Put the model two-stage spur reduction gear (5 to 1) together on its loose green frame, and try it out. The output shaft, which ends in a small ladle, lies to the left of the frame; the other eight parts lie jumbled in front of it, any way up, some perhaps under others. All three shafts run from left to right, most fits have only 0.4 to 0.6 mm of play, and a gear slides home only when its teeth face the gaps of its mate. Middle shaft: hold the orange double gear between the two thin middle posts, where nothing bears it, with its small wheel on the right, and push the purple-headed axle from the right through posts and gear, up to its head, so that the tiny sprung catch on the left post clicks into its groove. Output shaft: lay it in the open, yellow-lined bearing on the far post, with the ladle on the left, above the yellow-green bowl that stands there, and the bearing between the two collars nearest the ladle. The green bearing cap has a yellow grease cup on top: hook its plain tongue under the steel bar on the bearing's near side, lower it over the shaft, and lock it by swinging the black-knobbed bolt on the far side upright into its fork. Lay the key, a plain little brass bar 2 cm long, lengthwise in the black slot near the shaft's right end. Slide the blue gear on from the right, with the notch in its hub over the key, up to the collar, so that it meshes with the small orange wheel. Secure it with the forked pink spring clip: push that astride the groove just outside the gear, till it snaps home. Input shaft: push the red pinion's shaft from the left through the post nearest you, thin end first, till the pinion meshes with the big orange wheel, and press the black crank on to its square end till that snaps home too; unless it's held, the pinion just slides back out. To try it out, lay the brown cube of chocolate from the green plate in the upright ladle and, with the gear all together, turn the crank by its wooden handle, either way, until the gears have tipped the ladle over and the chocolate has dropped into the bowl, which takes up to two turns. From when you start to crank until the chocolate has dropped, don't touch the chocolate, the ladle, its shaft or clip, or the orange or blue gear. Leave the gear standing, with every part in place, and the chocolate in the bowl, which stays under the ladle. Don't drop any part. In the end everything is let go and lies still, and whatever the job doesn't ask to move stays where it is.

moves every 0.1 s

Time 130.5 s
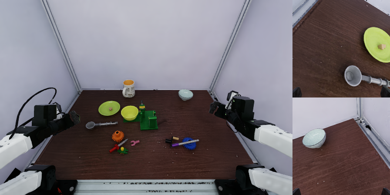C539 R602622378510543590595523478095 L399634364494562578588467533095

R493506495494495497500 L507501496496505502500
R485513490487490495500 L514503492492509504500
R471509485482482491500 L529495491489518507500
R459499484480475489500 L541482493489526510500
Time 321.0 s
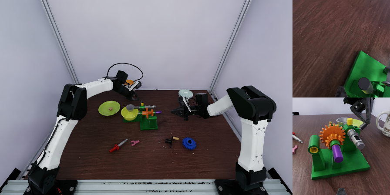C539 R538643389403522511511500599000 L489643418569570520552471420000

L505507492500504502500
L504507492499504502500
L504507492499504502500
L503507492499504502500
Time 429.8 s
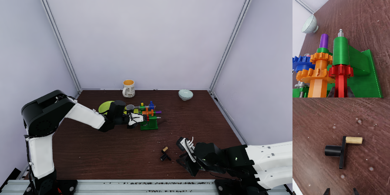C539 R538653321441570541567514573026 L498644376581541541506564423014

R506503501502500497500
R506503501502500497500
R506503501502500497500
R504503500502500497500
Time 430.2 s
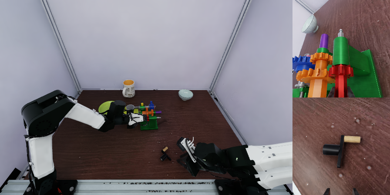C539 R539653321442570542568513572026 L498644376581541541506564423014

R502502500
hold
hold
hold
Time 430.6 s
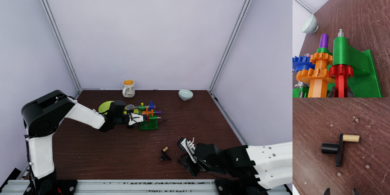C539 R540653321443570542568511573026 L498644376581541541506564423014

R491497504500505504500
R483495509501509507500
R474504510501509507500
R467511510501509507500
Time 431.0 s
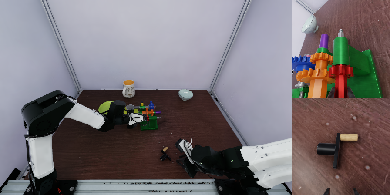C539 R539658322447572545571508570026 L498644376581541541506564423014

R466512513501507507500
R467508515501505508500
R470499516501504510500
R474495516501504510500
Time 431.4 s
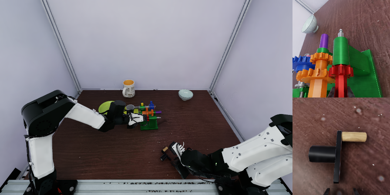C539 R534665324451573548573506568026 L498644376581541541506564423014

R482498512499503507500
R487500508499502504500
R491500505498501502500
R493500502
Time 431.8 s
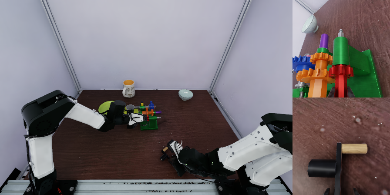C539 R531665327450571550575507566026 L498644376581541541506564423014

R495500501
R495500501
R495500501
R495500501
R495500500
R497501499
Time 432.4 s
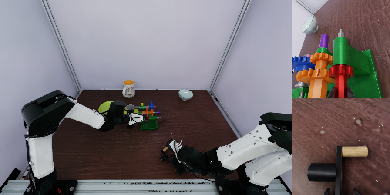C539 R530665327449571549575508566026 L498644376581541541506564423014

R498501499
hold
hold
hold
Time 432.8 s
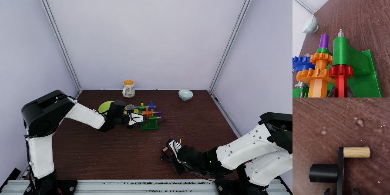C539 R530665327449571549575509566026 L498644376581541541506564423014

hold
hold
R500501499500500500474
R500501499500500501474
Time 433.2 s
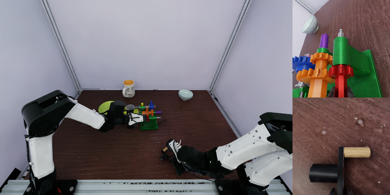C539 R530665327449571548575509566010 L498644376581541541507564423014

R500500499500500501486
R501500500500500500495
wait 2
R503501499
R504502498500500498496
R509501497499500495496
R513500497498500493496
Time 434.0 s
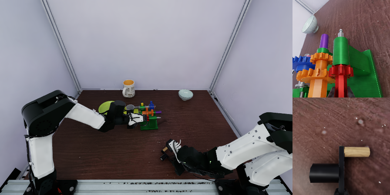C539 R530665327449572548575509566006 L498644376581541541506564423014

R514488501498502492496
R511476505499503493495
R505465524499510496495
R501459542500517498495
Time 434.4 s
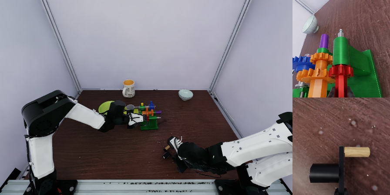C539 R532659329455575548578507563006 L498644376581541541506564423014

R506465564500525496495
R512473574499529494495
R518482576498530492495
R521484574498529492495
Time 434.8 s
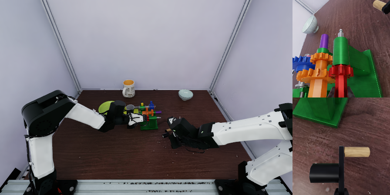C539 R534651351472578556592506538006 L498644376581541541506564423014

R521484564499526493495
R520483557501523494495
R517485545502519495495
R514486538502516496495
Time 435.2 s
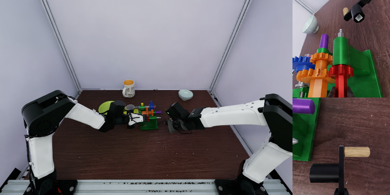C539 R538648368487581558598503518006 L498644376581541541506564423014

R506488526503511497495
R499488518504508498495
R494489511504505498495
R492489508504504498495
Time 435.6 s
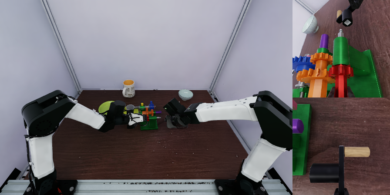C539 R538648372492581557599502511006 L498644376581541541506564423014

R491489506505502498495
R492488504505502499495
R495489504505502498495
R498489506505502498495
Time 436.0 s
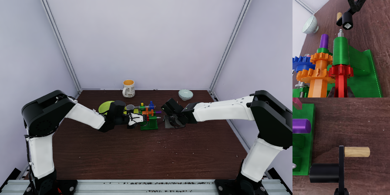C539 R536648372492582557599502511006 L498644376581541541506564423014

R499488507505502498495
R500489506505502499495
R500489506505502499495
R500488506505502499495
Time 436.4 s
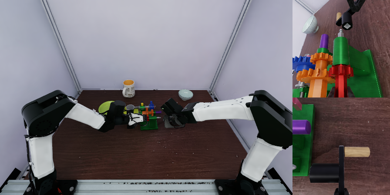C539 R536648372493581558599501510006 L498644376581541541506564423014

R499489506505501499495
R499491504504501499495
R500495502
R500497501
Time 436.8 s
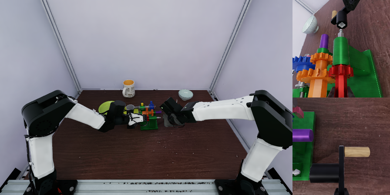C539 R535645374494579561600500509006 L498644376581541541506564423014

hold
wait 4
R499499500
R497499500501500501495
R494499500502500502495
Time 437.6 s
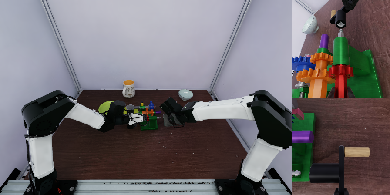C539 R535645374495579561600500509006 L498644376581541541506564423014

R492500500503500503495
R491500500503500503495
R491501500503500503495
R494503500
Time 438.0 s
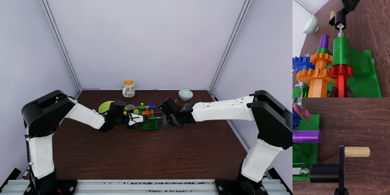C539 R533644373493578563599501510006 L498644376581541541506564423014

R496504500
R498505501
R499505501
R500505501
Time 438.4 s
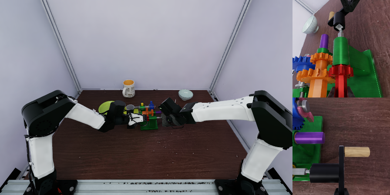C539 R532644374492577564599502510006 L498644376581541541506564423014

R500506500
R501506499
R501506499
R501505498
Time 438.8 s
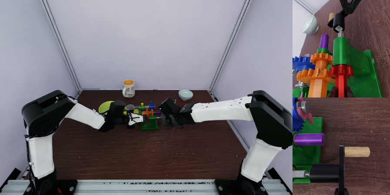C539 R532645374492576564600503509006 L498644376581541541506564423014

R501503498
R501502498
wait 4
R499500499
R497500499
R495500499
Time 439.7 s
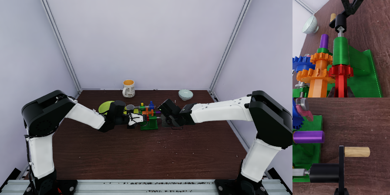C539 R532645373492577564599502510006 L498644376581541541506564423014

R494500499
R494499500
R494498501
R494498501
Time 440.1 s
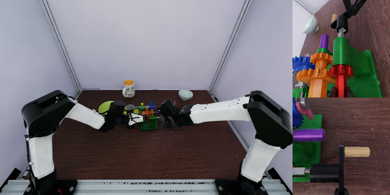C539 R531646373493576564600502509006 L498644376581541541506564424014

R494498501
R493498501
R491497500499498501495
R490497500499498502495
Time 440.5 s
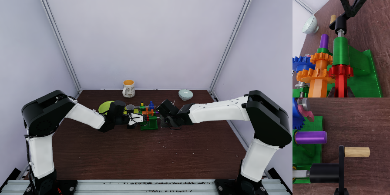C539 R531646374493576564600502508006 L498644376581541541506564424014

R490498498499497502495
R488497497499497503495
R487497495499497504495
R486497493499497504495
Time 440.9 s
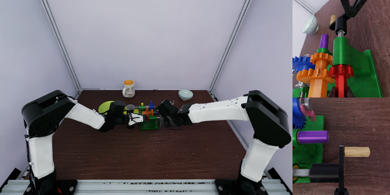C539 R530645373493576564600502509006 L498644376581541541506564424014

R488497492499497504495
R489497491499497503495
R489497491499496503495
R489497491499496502495
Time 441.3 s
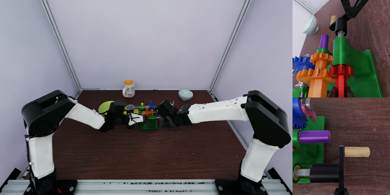C539 R529645373493576565600503508006 L498644376581541541506564424014

R489497493499496502495
R489497495499496502495
R488497497499496502495
R487497499498496502495
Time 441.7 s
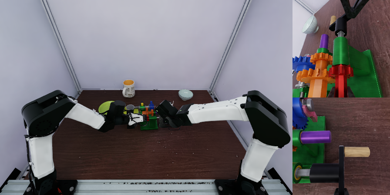C539 R529645373493576565600502508006 L498644376581541541506564424014

R487498499498496502495
R488497500499497502495
R493498500499498502495
R495497500
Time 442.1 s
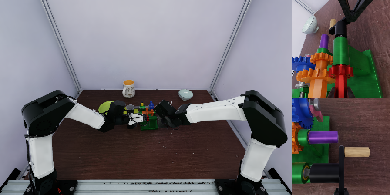C539 R527645373492576564600503509006 L498644376581541541506564424014

R495497500
R495497500
R495498500
R496498500
R496498500
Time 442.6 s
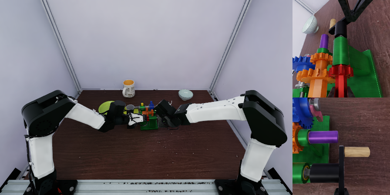C539 R527645373492576564600503509006 L498644376581541541506564424014

R496498500
R496498500
R496498500
R497497501
R497497501
R497498500
R497498500
R497498501
R497498501
R497498501
R497498501
R497498500
R498498500
R499499500501500500514
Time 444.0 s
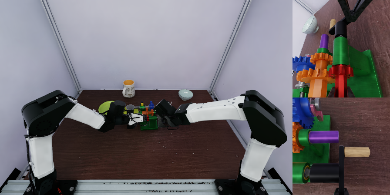C539 R527645373491577564599503510006 L498644376581541541506564424014

R501499500500500500509
R502500500500500500508
R507502500501502497500
R508501500501502497500
R508501500501502497500
R510499496500503496500
R512497493499503496500
R514490485499503495500
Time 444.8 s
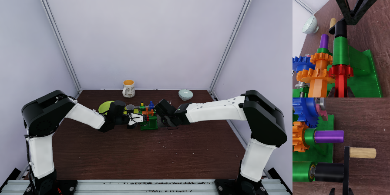C539 R525645373489577563599505512015 L498644376581541541506564424013

R515483477499503495500
R508475470496495498500
R501471468493488502500
R496471477491476510500
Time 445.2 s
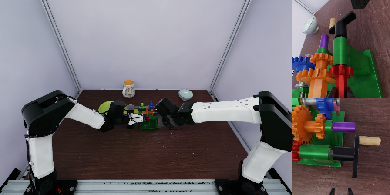C539 R522637365479578559597511521015 L498644376581541541506564424014

R500478487490466512500
R508488499495459515500
R516498508501455517500
R517505510512452519500
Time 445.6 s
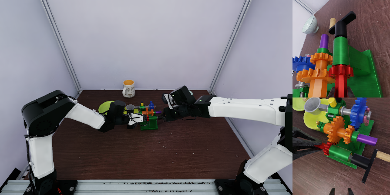C539 R523629368445572543580530552015 L498644376581541541506564424014

R513503511521449522500
R513505511530451523500
R514505512536453525500
R517518510537460522486
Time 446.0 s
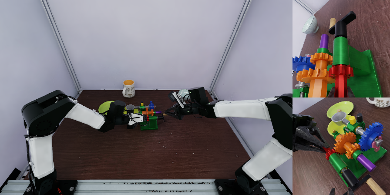C539 R528630376416546528543527586011 L498644376581541541506564424014

R519528506535465519485
R518530503530473515494
R516529502526479513500
R510526499517487508500
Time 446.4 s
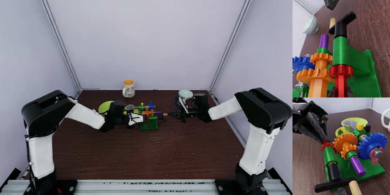C539 R531638380404525514516504599000 L498644376581541541506564424014

R506526498510493505500
R500520496503497502500
R496517496
R495516494496501498500
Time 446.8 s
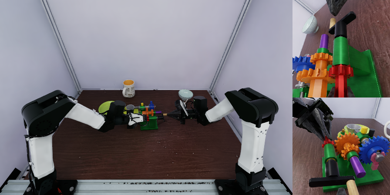C539 R530640381402519510509494599000 L498644376581541541506564424014

R493515493494502498500
R497517495492503497500
R501518498491504496500
R505520499489505496500
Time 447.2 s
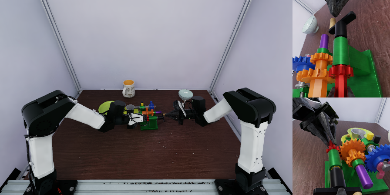C539 R528639379402517508506490599000 L498644376581541541506564424014

R505520500489505496500
R505520500489505496500
R506520500489505496500
R505519500490505496500
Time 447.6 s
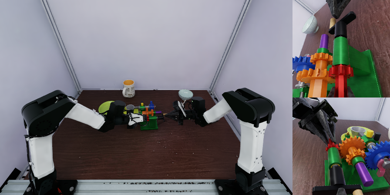C539 R528641380402518509508493599000 L498644376581541541506564424014

R505515499492504496500
R505512498494503497500
R504508498496502498500
R502503499
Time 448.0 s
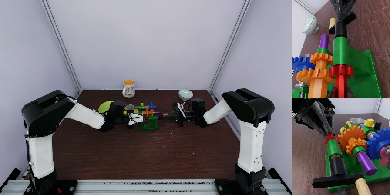C539 R529645379403522510511500599000 L498644376581541541506564424014

hold
R500498500
R500498500
R500498500
R500498500
R500498500
R500498500
R500498500
R500498500
R500498500
R498498500
R497497500
R495498500
R494498501
R493498500
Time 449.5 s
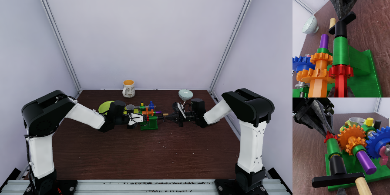C539 R529645379403522511511500599000 L498644376581541541506564423014

R492498500 L500501500
R492498499500499501500 L500500500
R492498499 L501499500500500499490
R491497497501498501500 L502497499501501498490
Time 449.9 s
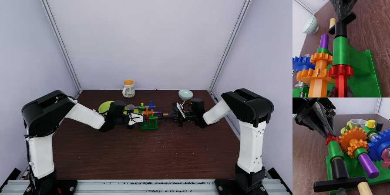C539 R527644378403522510510499599000 L498644376581541541506564423014

R489497495501496501500 L504496498
R487496493501495501500 L506494497501502497490
R486495492501495502500 L507492496502503497490
R483494490501493502500 L509490495502503496490
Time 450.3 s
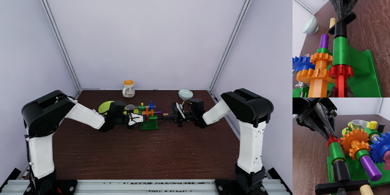C539 R527644378403521510510499600000 L498644376581541541506564423014

R480493487502492503500 L510488494502504495490
R478492485502491503500 L512487494503504495490
R475492483502490503500 L513485493503505494490
R474491482502490503500 L514485493503505494490
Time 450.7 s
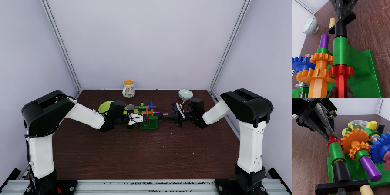C539 R527644378403521510510499600000 L498644376581541541506564423014

R473491481503489503500 L514484492503505494490
R474491482503489503500 L514485493503505494490
R475492482503490503500 L513485493503505495490
R478493485502491502500 L511487495503504495490
R482494488502492502500 L509490496502503496490
R488496491502494501500 L506492498502502497490
R493498495501496501500 L503496499501500498490
R498499497501497500500 L501498500500500499490
R502501500500499500500 L499500501500499500490
R505501502500500499500 L499501502
R508502504 L498502502
R507502503499501499500 L498501502
R507501503 L498502502
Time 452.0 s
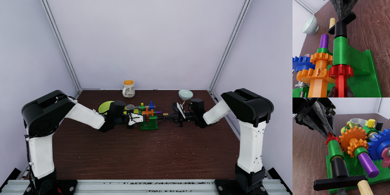C539 R528645379403522511511500599000 L498644376581541541506564423013

R504500502 L498502502
R502500500 L498502501
L499501501
L499502501
L498501502
L498502502
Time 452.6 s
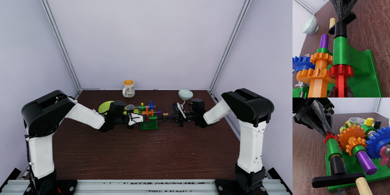C539 R529645379403522511511500599000 L498644376581541541506564423014

L499501501
hold
R500498501
R500498501
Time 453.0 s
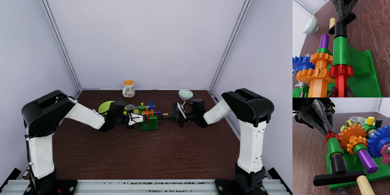C539 R529645379403522510511501599000 L498644376581541541507564423013

R500497501
R500497501
R499497501
R498497501
R496498501
R494497501
R492497501
R492497502 L500502500
R491497501 L500502500499499500490
R490496500502500501500 L501501500
R491496500 L501500500
